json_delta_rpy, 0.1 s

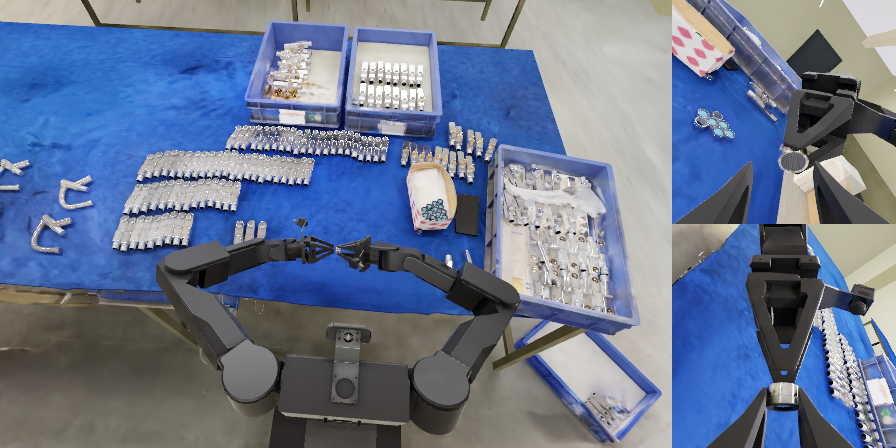R 425 31 172, 25 92 -32, 70 6 71, 21. L 430 65 166, 11 -99 -2, -70 -9 71, 44. Camera -111 19 1220, 52 3 -86, 7 -100 1

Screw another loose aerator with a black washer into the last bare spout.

{"right": {"grip": 0.14}, "left": {"position": {"x": -1.1, "y": -1.4, "z": 0.7}}}
